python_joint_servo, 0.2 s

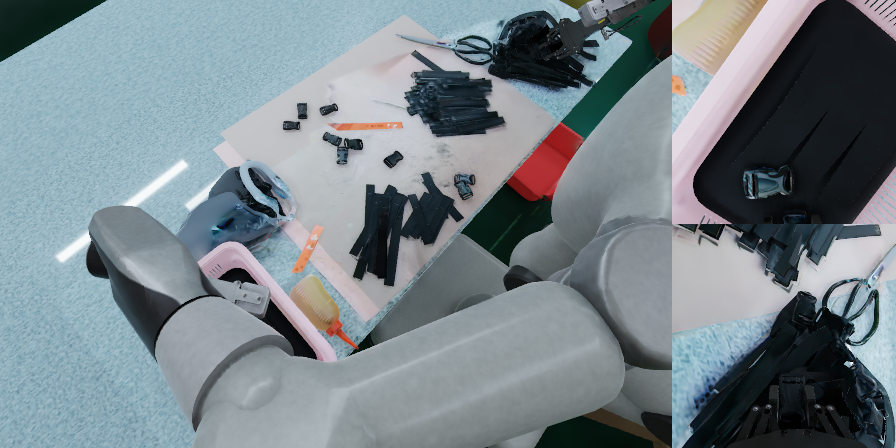R joints -56 61 40 -90 7 -17 52, 304 -489 67, 46 36 -81, 88 -29 37, 25. L joints -97 62 126 -62 18 -54 -50, 395 522 83, -8 2 -100, -57 82 6, 38. Camera 126 444 795, 28 -28 -92, -71 -70 0
right.servo_j([-0.971, 1.063, 0.699, -1.568, 0.117, -0.305, 0.911])
right.gripper.move(0.025)
left.servo_j([-1.696, 1.081, 2.201, -1.074, 0.314, -0.939, -0.879])
left.gripper.move(0.038)

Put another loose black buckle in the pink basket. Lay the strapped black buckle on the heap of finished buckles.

right.servo_j([-0.962, 1.071, 0.669, -1.553, 0.111, -0.313, 0.890])
right.gripper.move(0.010)
left.gripper.move(0.039)
